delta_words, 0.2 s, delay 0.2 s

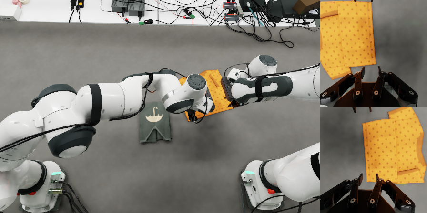R 401 947 431, -8 99 -5, -20 4 98, 49. L 181 951 356, 9 100 1, 25 -2 -97, 50. Camera 1023, 3 92 39, 100 -3 0

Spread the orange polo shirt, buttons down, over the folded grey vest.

R left 2 up 1 near 16 tipaway 2 ccw 3 L right 5 up 2 away 2 tipaway 1 tipleft 1 close 1
